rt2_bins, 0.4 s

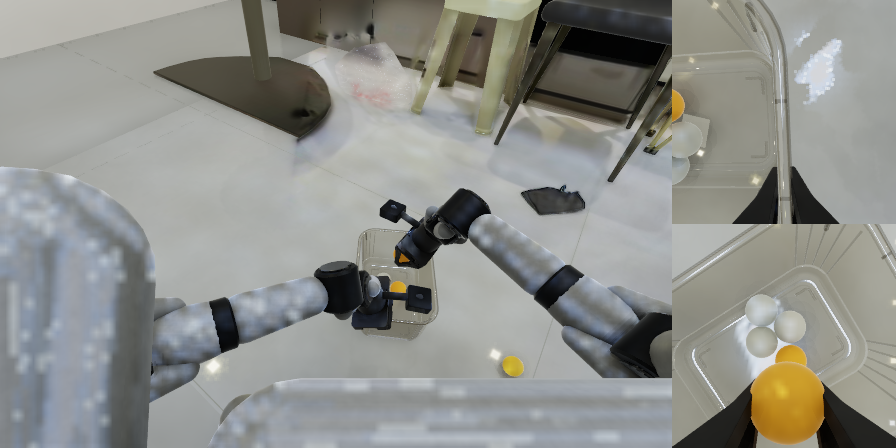R 528 -94 151, 22 32 -92, 79 -62 -3, 32. L 391 -38 118, 4 -35 -94, -98 15 -10, 7. Base. Camera 63 58 744, 69 0 -72, 0 -100 0

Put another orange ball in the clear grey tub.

0 144 150 96 132 122 126 177 128 128 128 128 128 128 248 128 128 128
